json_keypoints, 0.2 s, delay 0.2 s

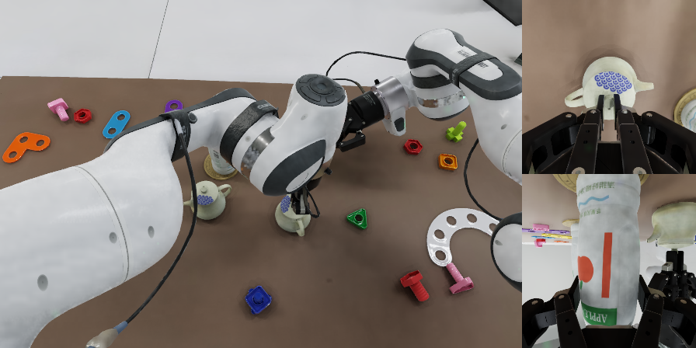R 653 -110 120, -38 87 -31, -92 -40 0, 65. L 494 -68 92, 0 0 -100, 100 6 0, 13. Camera 167 0 762, 51 2 -86, 4 -100 0
{"right": {"points": [698.0, -215.0, 157.1, 691.7, -93.5, 119.6, 613.7, -127.2, 119.9]}, "left": {"points": [494.2, -68.1, 212.2, 510.3, -66.5, 92.1, 477.2, -68.6, 92.3]}}

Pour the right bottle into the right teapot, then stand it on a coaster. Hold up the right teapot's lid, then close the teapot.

{"right": {"points": [700.7, -213.3, 153.2, 675.7, -99.8, 115.9, 634.9, -117.5, 115.9]}, "left": {"points": [497.1, -70.9, 211.2, 506.6, -69.8, 91.2, 486.6, -71.1, 91.2]}}
